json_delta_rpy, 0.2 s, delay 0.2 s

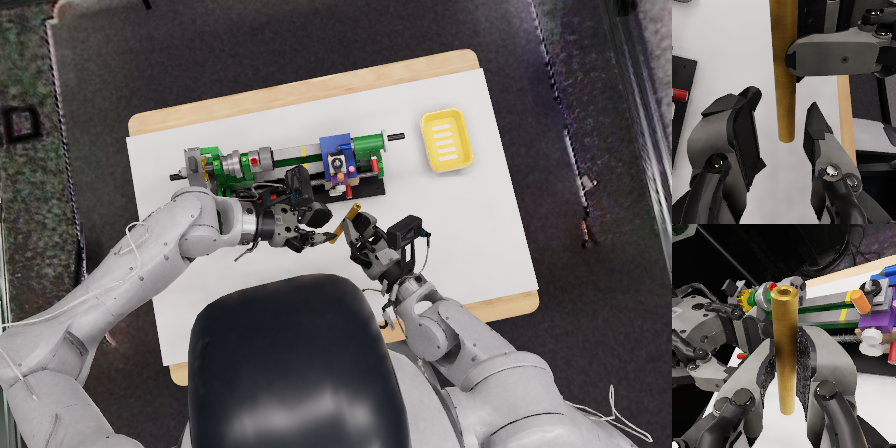R 321 -112 215, 89 45 -11, 32 -76 -57, 13. L 319 -71 196, -16 -88 -44, -93 -2 38, 25. Camera 155 -49 1361, 14 -3 -99, -20 -98 0

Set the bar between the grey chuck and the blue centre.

{"right": {"grip": 0.00}, "left": {"position": {"x": -1.1, "y": -3.9, "z": -1.6}}}
